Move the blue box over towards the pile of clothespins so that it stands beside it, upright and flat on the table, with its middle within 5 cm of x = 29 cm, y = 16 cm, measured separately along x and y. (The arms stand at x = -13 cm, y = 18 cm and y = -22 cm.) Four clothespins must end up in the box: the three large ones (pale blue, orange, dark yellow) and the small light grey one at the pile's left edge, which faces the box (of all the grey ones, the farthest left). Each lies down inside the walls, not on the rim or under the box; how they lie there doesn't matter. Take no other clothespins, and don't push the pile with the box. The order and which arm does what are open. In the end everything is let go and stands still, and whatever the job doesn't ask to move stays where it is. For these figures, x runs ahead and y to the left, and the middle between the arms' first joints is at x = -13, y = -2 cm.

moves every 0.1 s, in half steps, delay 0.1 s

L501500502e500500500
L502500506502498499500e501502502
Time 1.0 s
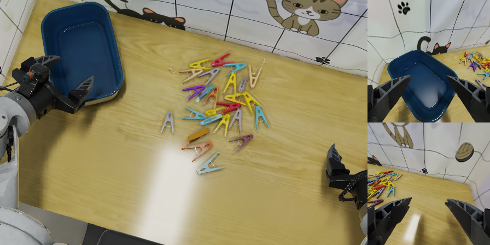C576 R586734293501560580600499500079e546719179 L442732336543557570585500447079e415719215

L504498514504496499500e503502505
L509498518503494497500e504504509
L511498526505492497500e507506511
L512500530505490497500e508508514
L515498533505488497500e508508516
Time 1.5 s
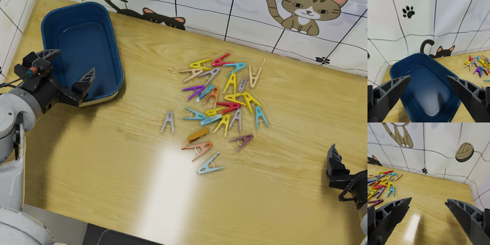C576 R586734293501560580600499500079e546719179 L443732341539554574588501452079e416720217

L515498535505488497500e511510518
L517498535505486495500e511510518
L518500537505484495500e511510520
L520502536505484495500e514510521
L521502534505484495500e514510521
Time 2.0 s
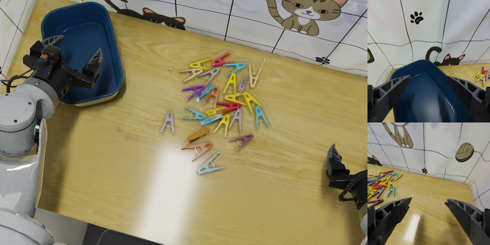C576 R586734293501560580600499500079e546719179 L445731350530549582594501466079e418722221

L523502531503482497500e514510523
L522504529501482498500e515510525
L525506524499482496500e515510527
L524510521499480498500e515508527
L525510516498482499500e517508527
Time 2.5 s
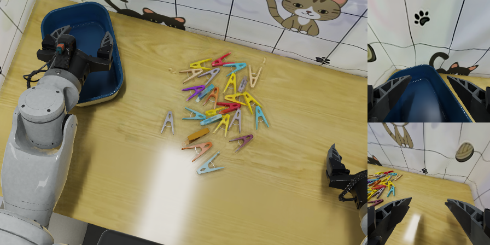C576 R586734293501560580600499500079e546719179 L448732358514547587599499484079e421725227

L528512511496482499500e517508527
L524510506496482501500e515506527
L527512501495484503500e515506525
L524512498495484503500e515506527
L525512493493486506500e515504525
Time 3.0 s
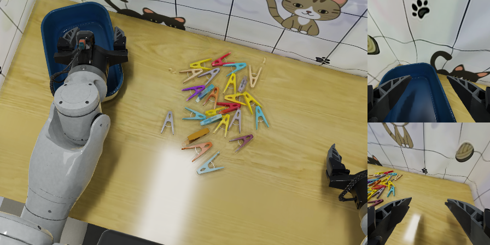C576 R586734293501560580600499500079e546719179 L452735360497550587600501503079e425727234

L522510490493486506500e515504525
L522508488493488506500e514504523
L519508487494488508500e514502521
L519506485494490508500e512502522
L518504483494492508500e511502518
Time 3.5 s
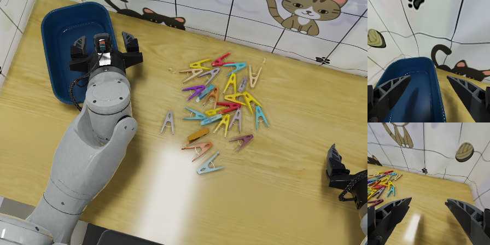C576 R586734293501560580600499500079e546719179 L456738357482554582598509516079e428727239

L512502484496492507500e510502516
L513502486496494507500e510500514
L511500487496494507500e508500514
L510500489497496505500e507500511
L509500494499498502500e504500507
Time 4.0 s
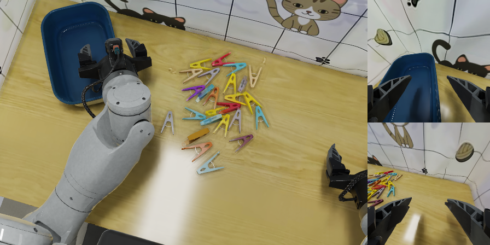C576 R586734293501560580600499500079e546719179 L458738353472556578596516523079e430728243

L505502495e503500503
Le502500501
hold
hold
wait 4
L501512510499500502475
